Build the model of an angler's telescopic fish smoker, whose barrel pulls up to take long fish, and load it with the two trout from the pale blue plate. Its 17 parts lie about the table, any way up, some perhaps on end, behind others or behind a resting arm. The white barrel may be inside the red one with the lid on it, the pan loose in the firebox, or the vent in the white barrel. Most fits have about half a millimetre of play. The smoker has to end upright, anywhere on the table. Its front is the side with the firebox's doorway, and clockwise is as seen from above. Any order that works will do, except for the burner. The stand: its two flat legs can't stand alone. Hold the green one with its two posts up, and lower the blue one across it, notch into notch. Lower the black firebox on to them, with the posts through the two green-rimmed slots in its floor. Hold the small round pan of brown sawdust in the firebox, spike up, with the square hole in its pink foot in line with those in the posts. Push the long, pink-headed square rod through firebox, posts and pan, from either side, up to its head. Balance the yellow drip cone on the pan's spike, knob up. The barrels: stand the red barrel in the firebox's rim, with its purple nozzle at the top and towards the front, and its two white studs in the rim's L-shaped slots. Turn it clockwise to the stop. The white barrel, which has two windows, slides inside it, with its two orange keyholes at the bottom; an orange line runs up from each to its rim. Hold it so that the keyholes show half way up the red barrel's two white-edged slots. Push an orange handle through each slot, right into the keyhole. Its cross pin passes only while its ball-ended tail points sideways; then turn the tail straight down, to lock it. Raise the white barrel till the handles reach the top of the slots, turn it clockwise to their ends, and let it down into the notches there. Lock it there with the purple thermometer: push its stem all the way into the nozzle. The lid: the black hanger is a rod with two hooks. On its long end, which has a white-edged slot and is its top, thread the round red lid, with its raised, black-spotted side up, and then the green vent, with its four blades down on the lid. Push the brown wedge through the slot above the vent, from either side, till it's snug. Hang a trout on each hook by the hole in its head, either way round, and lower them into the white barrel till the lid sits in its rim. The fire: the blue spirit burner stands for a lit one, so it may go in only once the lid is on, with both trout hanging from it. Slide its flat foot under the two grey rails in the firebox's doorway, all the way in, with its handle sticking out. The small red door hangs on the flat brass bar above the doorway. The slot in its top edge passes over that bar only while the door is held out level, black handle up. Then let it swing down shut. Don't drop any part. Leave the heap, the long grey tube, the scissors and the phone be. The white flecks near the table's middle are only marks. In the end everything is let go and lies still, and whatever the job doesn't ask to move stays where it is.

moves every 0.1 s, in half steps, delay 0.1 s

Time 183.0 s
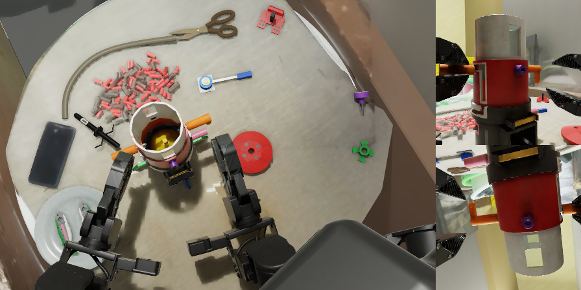C578 R506718303475485596523403491055e589687236 L459713291528502596498600499015e418638193

R564518521477524520500
R564518521477524520500
R562518520478524522500e521494488
R566520520477524520500e523494494
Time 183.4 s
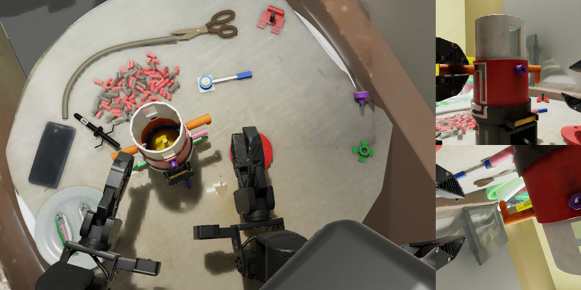C578 R517721307491498600535406501056e593685231 L459713291528502596498600499015e418638193

R562514524479522521500
R563516522479522521500
R564518519479524521500
R563518518478524522500
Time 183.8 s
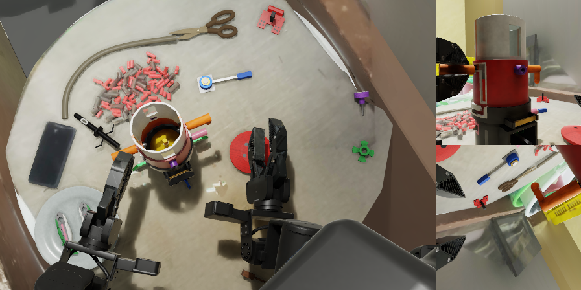C578 R529724311505513599549413509056e597683229 L459713291528502596498600499015e418638193

R564520519476524521500e524492496
R566518520477524520500e525494504
R564510525481522520500
R563514522479522519500
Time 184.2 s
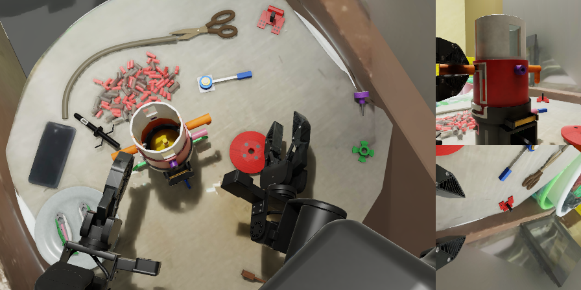C578 R543729316519534592565426514056e601681226 L459713291528502596498600499015e418638193

R564516519479524521500
R564516519479524521500e517494497
R566516520479524521500e518496504
R567510527479524519500
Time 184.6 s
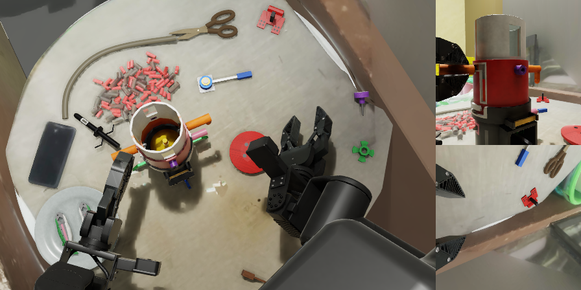C578 R553733319525550583577437514056e602680224 L459713291528502596498600499015e418638193

R566514524479524519500
R565514521479524519500e498500499
R568514521479524519500e499504506
R564508525482522518500
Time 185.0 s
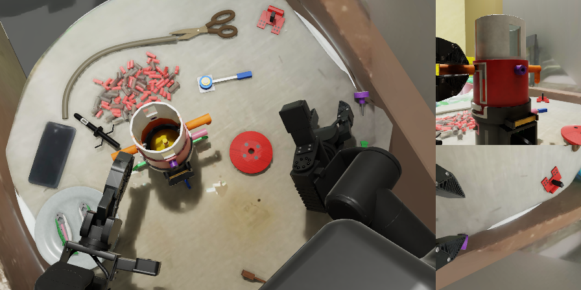C578 R567737323529568567588453510056e602680224 L459713291528502596498600499015e418638193

R543504517489516513500
R533502514493514510500
R529508510490512511500e504506520
R533506514492512507500e504506522
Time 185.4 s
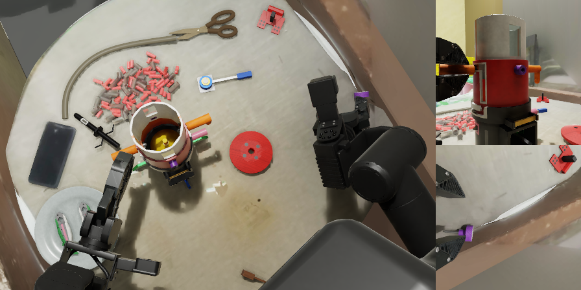C578 R572738325528575560592461506056e601681226 L459713291528502596498600499015e418638193

R530506513493510505500
R521504508493508505500
R515504505496506504500e512502517
R515504505496506504500e521498520
